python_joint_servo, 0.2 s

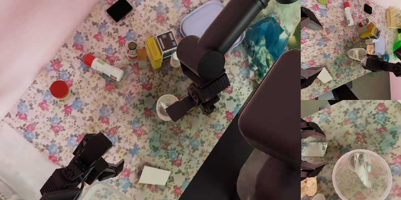R joints -55 -30 100 -108 -95 68 -43, 214 -85 35, 1 1 -100, 94 -33 1, 61. L joints -9 62 -31 -114 8 17 -66, 334 201 180, -8 -61 -79, -99 14 0, 89. Camera 205 189 1199, 12 -16 -98, -81 -59 0
right.servo_j([-0.962, -0.531, 1.754, -1.877, -1.654, 1.179, -0.748])
right.gripper.move(0.061)
left.servo_j([-0.163, 1.089, -0.545, -1.996, 0.143, 0.291, -1.154])
left.gripper.move(0.089)

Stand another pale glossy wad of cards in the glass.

right.servo_j([-0.949, -0.523, 1.765, -1.849, -1.621, 1.166, -0.718])
right.gripper.move(0.055)
left.gripper.move(0.090)
